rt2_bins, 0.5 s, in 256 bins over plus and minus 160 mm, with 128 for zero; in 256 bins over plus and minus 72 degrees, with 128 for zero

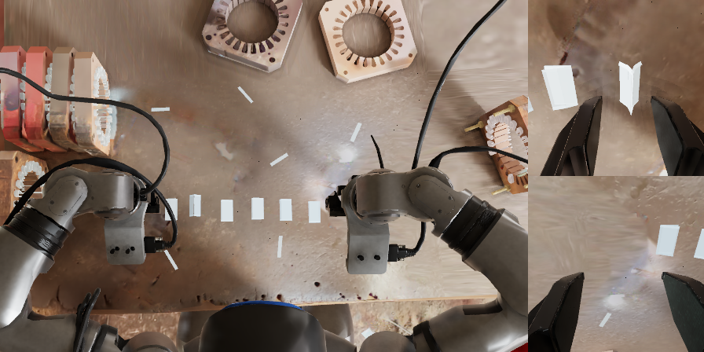R 208 -126 74, -1 -1 -100, -1 100 -1, 55. L 216 188 17, 0 1 -100, 0 100 1, 35. Camera 155 16 863, 12 -2 -99, 0 -100 2

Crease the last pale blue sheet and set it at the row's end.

0 128 128 128 128 128 128 80 137 150 182 127 129 129 81
